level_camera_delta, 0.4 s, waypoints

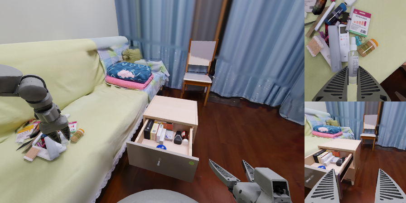R 298 457 300, 3 37 93, 100 -1 -3, 119. L -466 499 461, -13 97 18, 80 0 60, 26. Base. Camera 886, 0 50 87, 100 0 0

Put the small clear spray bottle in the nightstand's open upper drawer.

R500500500 L507482528504508503493 B500500500
